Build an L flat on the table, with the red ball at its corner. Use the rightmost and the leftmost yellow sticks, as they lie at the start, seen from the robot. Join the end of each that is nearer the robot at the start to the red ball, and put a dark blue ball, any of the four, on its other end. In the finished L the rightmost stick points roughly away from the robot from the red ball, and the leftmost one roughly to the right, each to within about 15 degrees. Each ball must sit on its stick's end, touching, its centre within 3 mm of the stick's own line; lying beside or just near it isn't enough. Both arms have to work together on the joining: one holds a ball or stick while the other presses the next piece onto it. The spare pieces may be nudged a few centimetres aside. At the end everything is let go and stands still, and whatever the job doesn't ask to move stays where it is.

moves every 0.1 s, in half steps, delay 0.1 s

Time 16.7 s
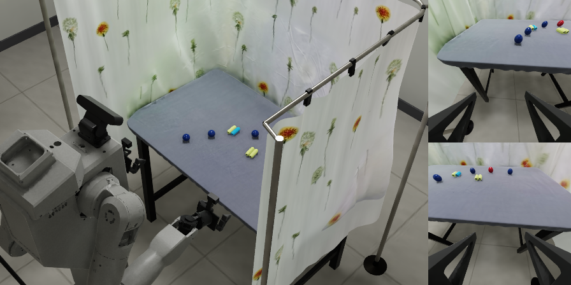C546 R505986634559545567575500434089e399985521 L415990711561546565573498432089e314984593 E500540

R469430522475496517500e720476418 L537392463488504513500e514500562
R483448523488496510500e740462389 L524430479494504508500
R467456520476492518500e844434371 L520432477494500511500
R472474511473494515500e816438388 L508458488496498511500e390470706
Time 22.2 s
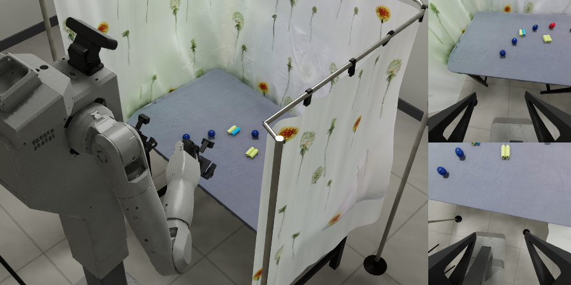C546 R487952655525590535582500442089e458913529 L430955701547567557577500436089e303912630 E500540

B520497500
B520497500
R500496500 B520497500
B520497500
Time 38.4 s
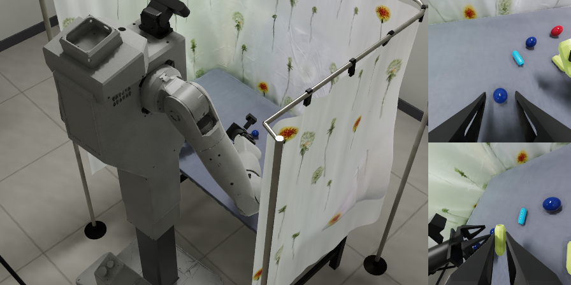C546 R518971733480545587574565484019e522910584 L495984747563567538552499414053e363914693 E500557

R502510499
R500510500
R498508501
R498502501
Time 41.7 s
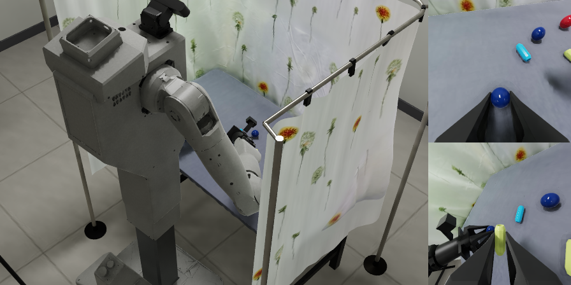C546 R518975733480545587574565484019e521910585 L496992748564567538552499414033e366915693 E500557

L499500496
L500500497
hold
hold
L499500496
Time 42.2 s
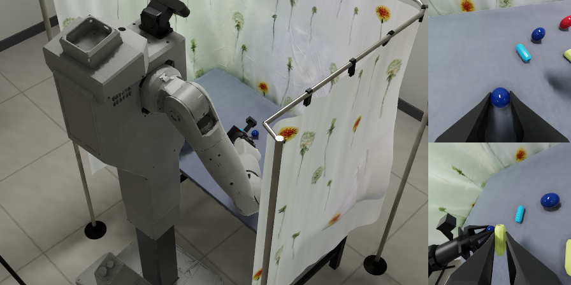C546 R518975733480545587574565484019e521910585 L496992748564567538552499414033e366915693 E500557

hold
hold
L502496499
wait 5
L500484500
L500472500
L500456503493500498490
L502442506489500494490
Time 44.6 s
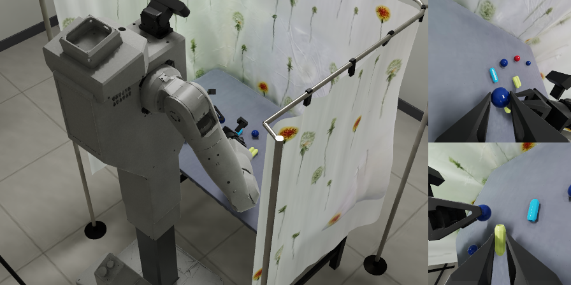C546 R509980739479545587574565484019e516913591 L508973750585552491534433434033e373915700 E500557

R501496504 L534478518469502482490
L534480527470500484490
R501496502 L535484522473500484490
R501494502 L537490515475500487490
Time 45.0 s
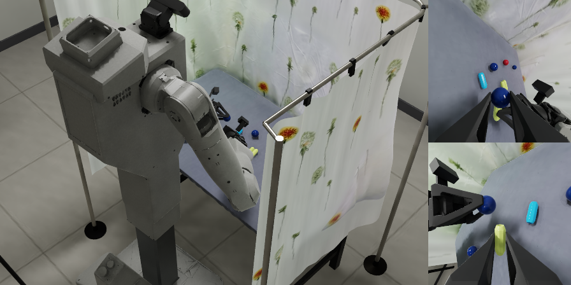C546 R510980739479545587575565484019e516913592 L514971751590538478523416452033e381915703 E500557

R500494503 L525492510485500492490
R500496503 L520496501493500495490e515490521
R501496502 L514502498496500495490e507490520
L507504502497500497490
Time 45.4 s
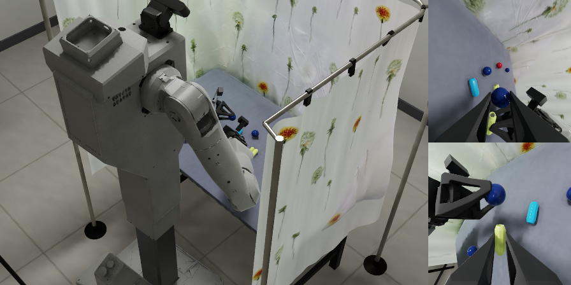C546 R510980739479545587574565484019e516913592 L520971750592529472517409462033e388915706 E500557

L498504513
L498500504
L497502500
L497502500
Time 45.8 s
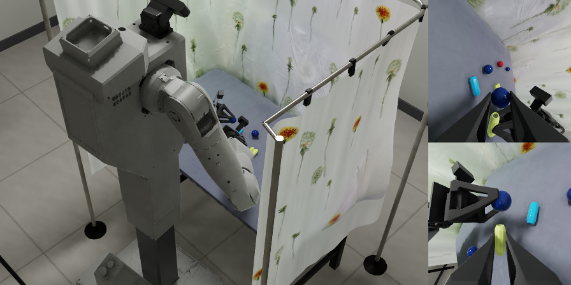C546 R510980739479545587574565484019e516913592 L519973750592529472517409463033e388915707 E500557

L497502500
Le492492509
Le492492509
L498494507
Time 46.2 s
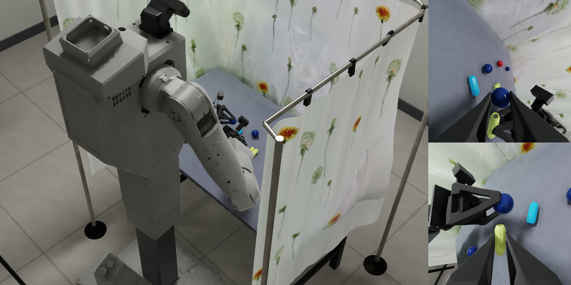C546 R510980739479545587574565484019e516913592 L520975747592528472516409463033e388915707 E500557

L497492518
L497492518
L499494508
L500496503
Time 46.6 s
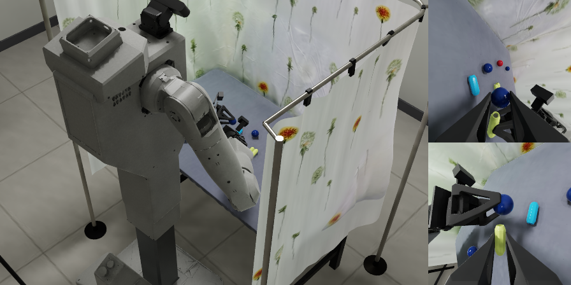C546 R510980739479545587574565484019e516913592 L519974748592528472517409463033e388914708 E500557

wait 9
R507494505
R513490509
R511490509
R509488511
R507490508
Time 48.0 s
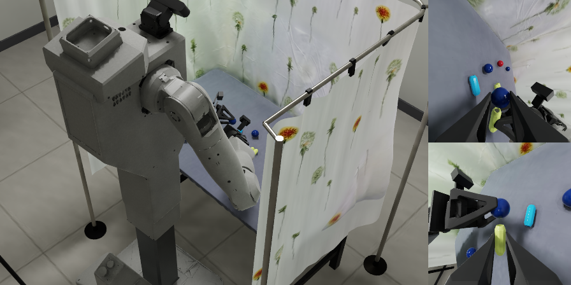C546 R512980740480545587574565484019e517913593 L519974749592528473517409462033e388914708 E500557

R505492509
R506490510
R509488513
R507486515
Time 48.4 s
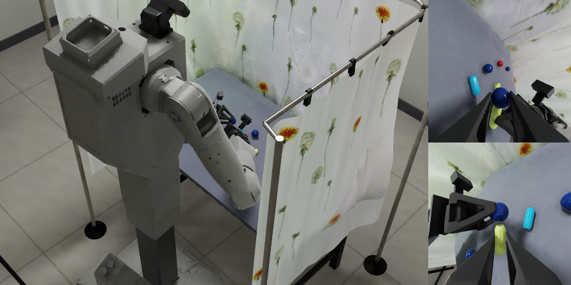C546 R513979741480546587575565484019e517913594 L519974749592528473517409462033e388914708 E500557

R507486515
R505486512
R501488507
R500490506
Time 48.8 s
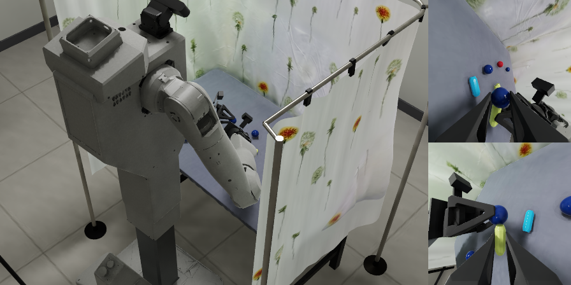C546 R514979742479546586575565483019e518913595 L520974749592528473517409462033e388914708 E500557

R498492504
R498492504
R498492504
R500494503
R500494503
R500494503
R498494501
R500494500
hold
hold
R498496501
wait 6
R496498495
R495502491
R488506484
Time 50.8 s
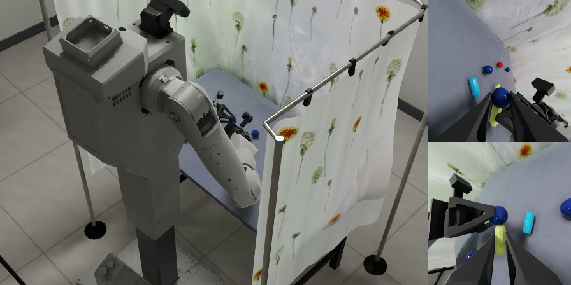C546 R514978743480546587575565484019e518913595 L520974750592528473516409462033e388914708 E500557

R485510476
R475516468
R470522465
R479522470
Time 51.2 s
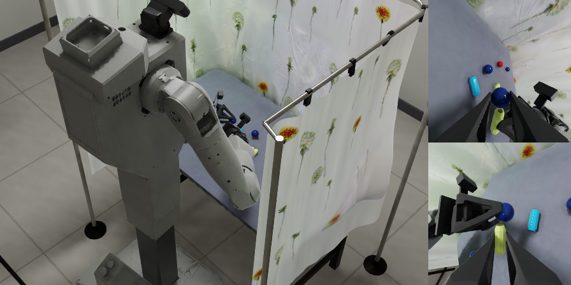C546 R511978741479543588574566485019e516913593 L520974749592528473517409462033e388914708 E500557

R486518475 L500496500
R489512478
R494510481
R501510486
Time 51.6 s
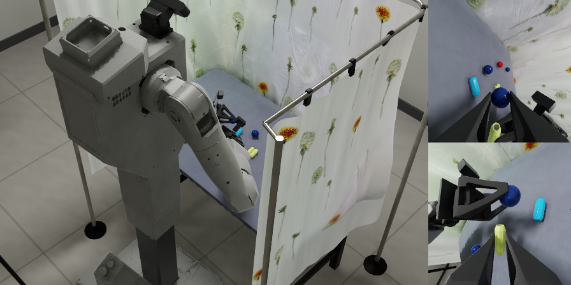C546 R506979738478543588573566486019e515914591 L520974750592528473517409462033e388914708 E500557

R508508491
R513504497
R516504500
R517504501
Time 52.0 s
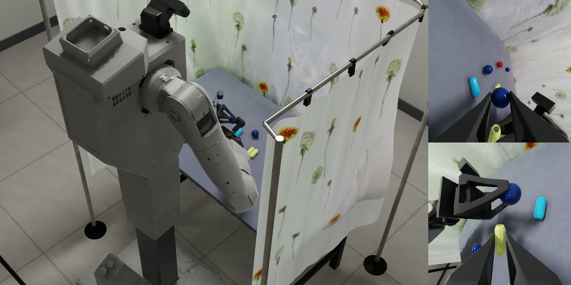C546 R506979738478543588573566486019e515914590 L520974750592528473517409462033e388914708 E500557

R518502503
R517502501
R513504500
R507506496
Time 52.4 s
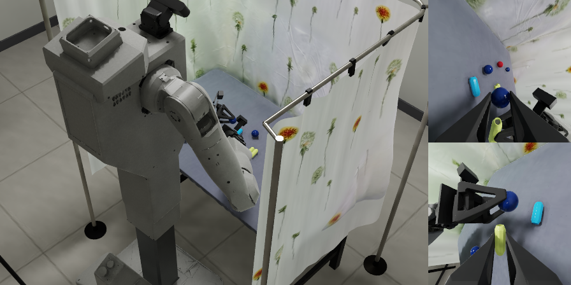C546 R508979740479544587574566485019e516913592 L520974750592528473517409462033e388914708 E500557

R505508493
R503508492
R502508493
R503504495
R503502497
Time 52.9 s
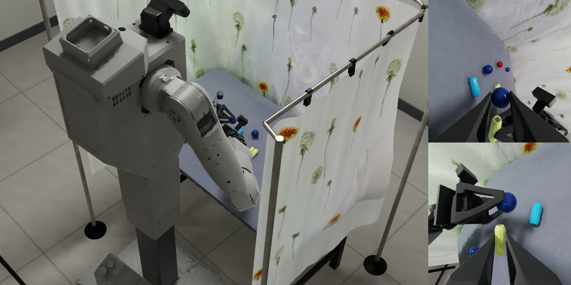C546 R509979740479544587574565485019e516913592 L520974750592528473517409462033e388914708 E500557

hold
hold
hold
hold
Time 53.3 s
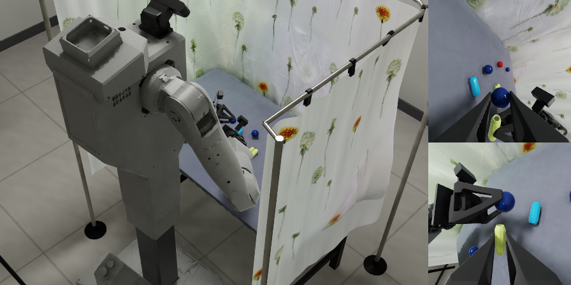C546 R509980740479545587574565485019e516913592 L520974750592528473517409462033e388914708 E500557

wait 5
R508494506
R515492511
R513490509
R515486514
R509486513
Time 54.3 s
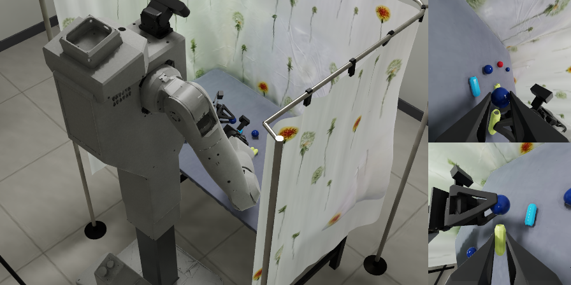C546 R511980740479545587575565484019e517913593 L520974750592528473517409462033e388914708 E500557

R508488512
R506486513
R507488515
R507486518
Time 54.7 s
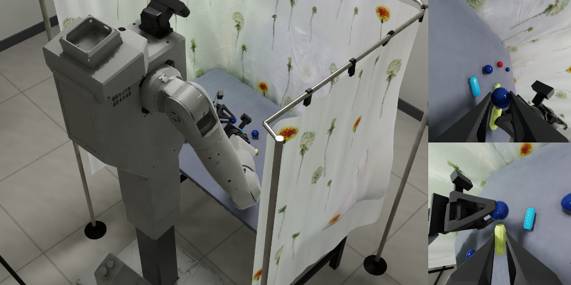C546 R513979741480546587575564484019e517913594 L520974750592528473517409462033e388914708 E500557

R506486516
R505486512
R502488509
R501488507
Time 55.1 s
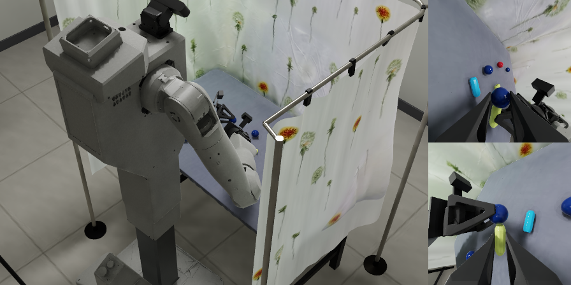C546 R514979743479546586575564483019e518913595 L520974750592528473517409462033e388914708 E500557

R501488507
R502490506
R501492504
R500494503
R498496501
R498494501
R498496501
R498496501
R500494500
R500496500
R500496500
R500496500
R500496500
R500496500
R496498495
R493500492
R487504485
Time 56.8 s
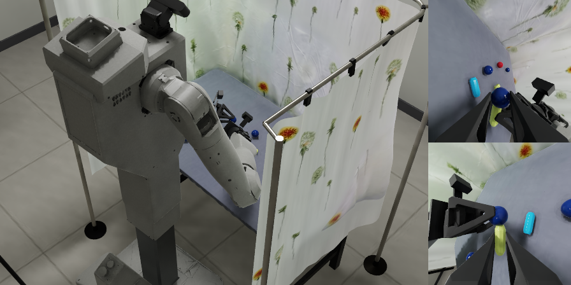C546 R514978743480546587575565483019e518913595 L520974750592528473516409462033e388914708 E500557

R483510478
R475514471
R470520465 L501496502
R475520468 L501494504
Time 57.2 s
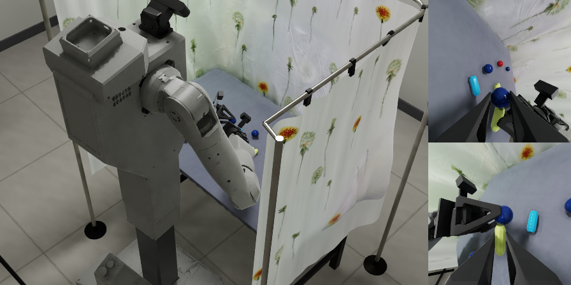C546 R511977742480543588574566485019e516913593 L519974749592528473517409462033e388914708 E500557

R479520473 L501494504
R485514476 L500494503
R490510482 L501496502
R498508489 L501496502
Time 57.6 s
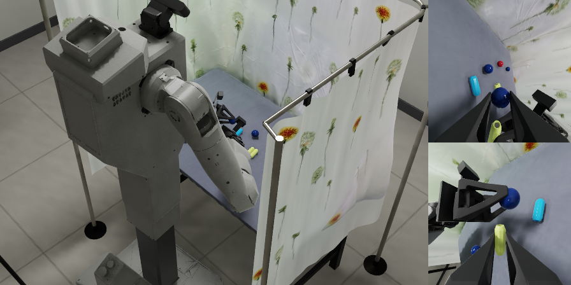C546 R506979739479543588573566485019e515914591 L519974749592528473517409462033e388914708 E500557

R503508492 L500496500
R509506495
R511506498
R513502502
R513502502 L501496502
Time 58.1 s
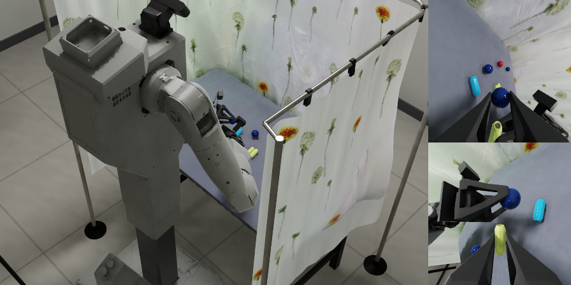C546 R507979739479543588574566485019e515913591 L519974749592528473517409462033e388914708 E500557

R513502502
R510506499
R505506496
R500506494
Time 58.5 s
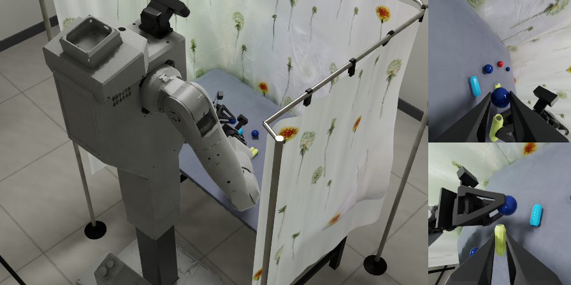C546 R509978740479544588574565485019e516913592 L519974749592528473517409462033e388914708 E500557

R499508493
R499508493
R499506493
R500504494
R500502497
hold
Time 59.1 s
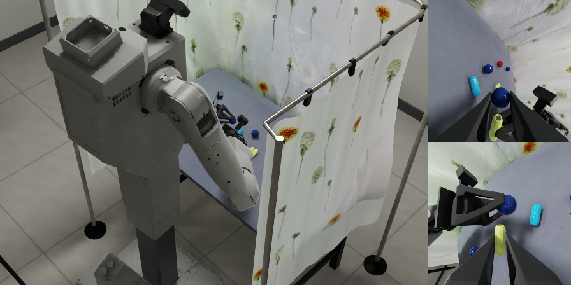C546 R509979740479544587574565485019e516913592 L519974749592528473517409462033e388914708 E500557

hold
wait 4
R508496503
R515494508
R513492509
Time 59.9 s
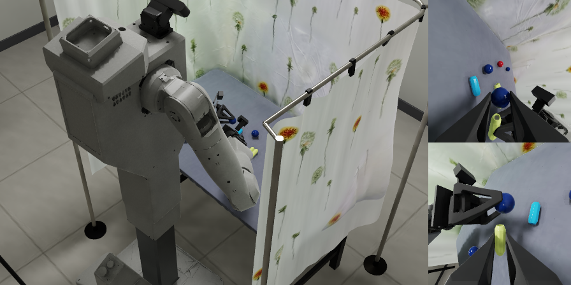C546 R509980739479545587574565484019e516913592 L519974749592528473517409462033e388914708 E500557

R513486512
R510486512
R509490511
R508488512
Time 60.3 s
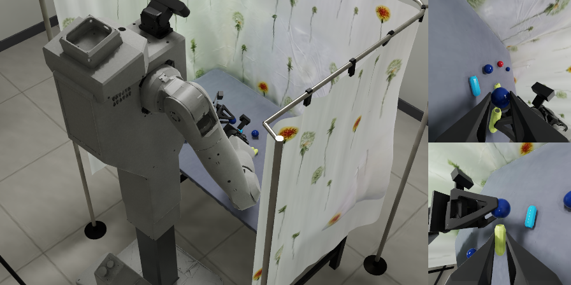C546 R512980741480546587575564484019e517913593 L519974749592528473517409462033e388914708 E500557

R507486515
R509484516
R509486513
R506486510
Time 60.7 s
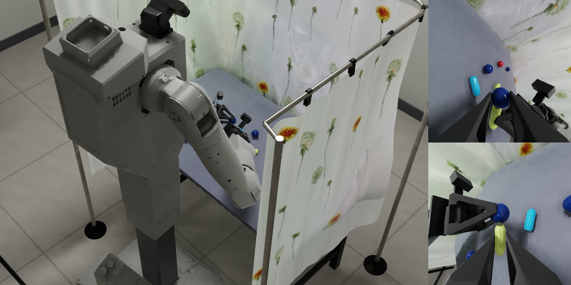C546 R513979742479546586575564484019e517913595 L519974749592528473517409462033e388914708 E500557

R505488509
R504488507
R504488507
R504488507
R504488507
R505490506
R504490505
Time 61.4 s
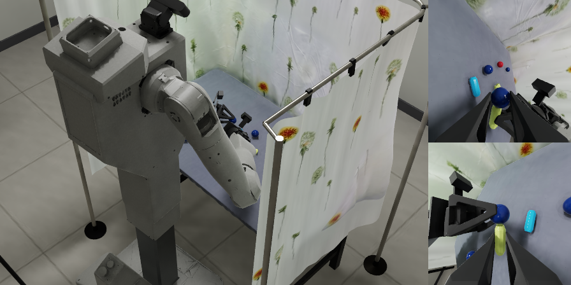C546 R513979743479546586575565484019e517913595 L520974750592528473517409462033e388914708 E500557

R503492503
R501496502
hold
hold
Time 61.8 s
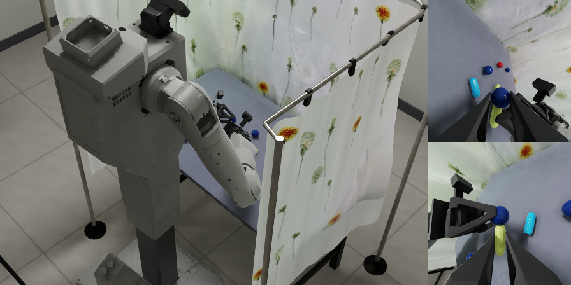C546 R514978744480545587575565484019e518913596 L520974750592528473516409462033e388914708 E500557

hold
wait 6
L499498498500500500520
L499498498500500500520
L500496500500500500515
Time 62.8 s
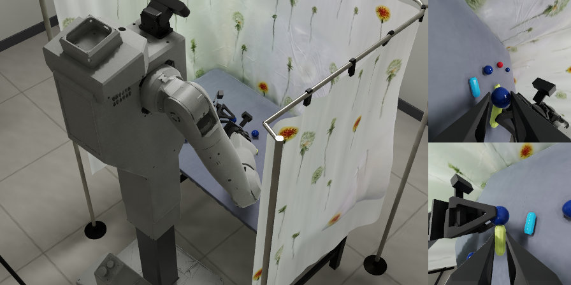C546 R514978744479545587574565484019e518913596 L520974750592528473517409462043e388914708 E500557

L501494502
L503494503
L501496502
L501496502
L501496502
L500496500
L498496501
L498496501
L487492503
L474488507
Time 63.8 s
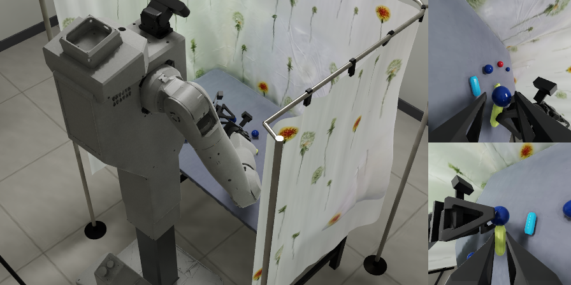C546 R514978744479545587574565484019e518913596 L519974749592528473517409462051e387914708 E500557

L465486509504500502500
L464484510507500505500
R502492493499502498490 L493484501515504505500
R504490483497506497490 L521482490524506506500e493490514
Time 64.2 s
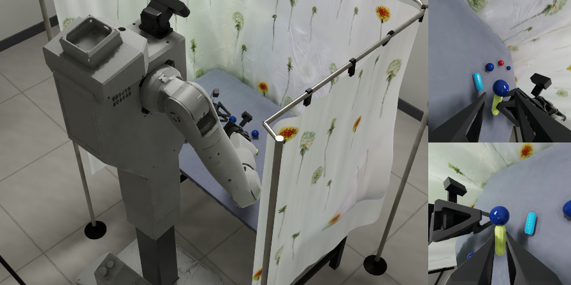C546 R514978744479545587574565484019e517913595 L514972751591531474518411459051e382914708 E500557

R510482462495516494490 L547486484531506508500e513494512
R514480443489522491490 L567480477532506507500
R513482426487526491490 L572484480532506507500
R513480423487528491490 L571488475532506507500
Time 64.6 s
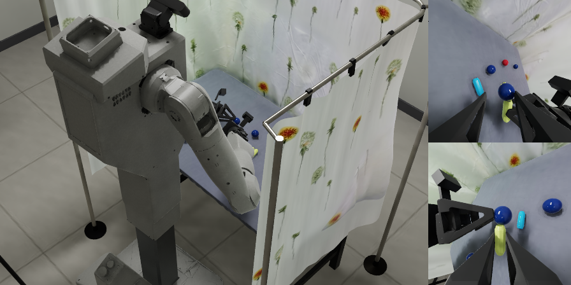C546 R517974737493550586575559471019e516913587 L521972748588543478523423440051e384913710 E500557

R505488445490518495490 L551488482521504503500
R504490444490518495490 L551490485522504504500
R517484437487526491490e467496447 L557496483528506508500
R511482448491520492490e469496455 L546494486522506504500
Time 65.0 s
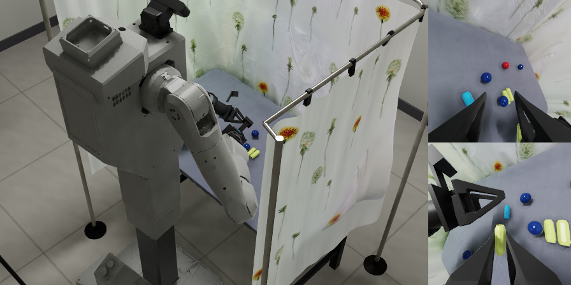C546 R521971726511557581572552454019e513912577 L532973744584552484524437426051e391914710 E500557

R500494442489518494490 L557486483521504503500
R508492432487524491490 L558498482528504508500
R508488448491518492490 L547498483521504506500
R510494444492518494490 L554492480521506503500
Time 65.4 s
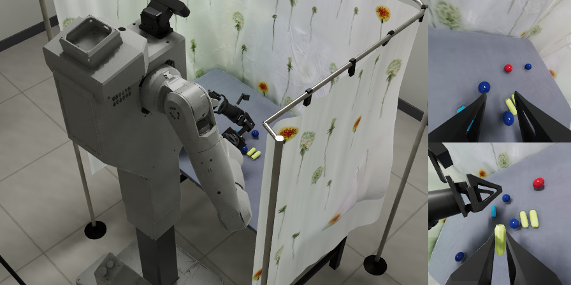C546 R523969714527562574566544439019e507911568 L542973740581558491524453415051e398913711 E500557

R517494435489522491490 L557500483528506508500
R514494446492518491490 L546500489522504507500
R505508451493512495490e471492470 L555496484522504504500e552496487
R511514448493512495490e467492471 L562504480531506508500e562494483
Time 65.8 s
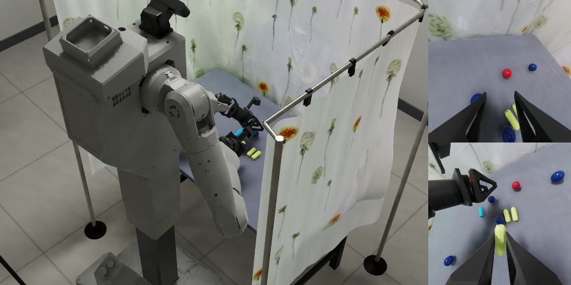C546 R527968704539564566560537429019e504910562 L551975738578563498523469408051e407913710 E500557

R507520459495508497490 L569512472531506508500
R494522478 L565506468522506504500
R496516490 L552504481520504504500
R502506496 L529500494511502504500
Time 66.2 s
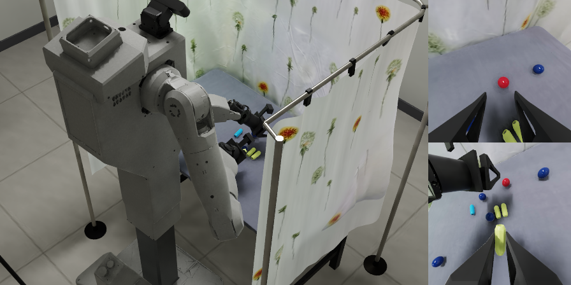C546 R528972698543566562557534425019e500910559 L562978732575566507520488403051e419912707 E500557

R502504499 L520506499507500502500
R500504500e483502502 L518512500507500502500
R500504500e480502501 L517514498507500502500
R494504500 L519504489506502500500
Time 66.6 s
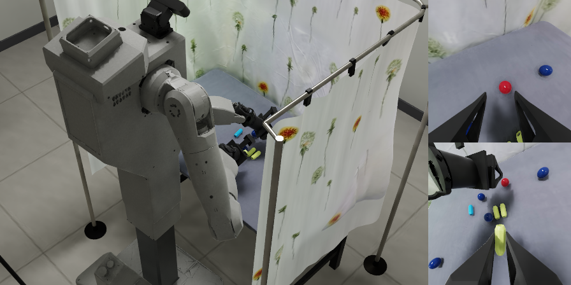C546 R529973697544565562557534425019e500910559 L565981733573568512521495402051e424911707 E500557

R493504498 L521500490
R497504497 L519500494506502500500
L511500498
R497502500 L509502498
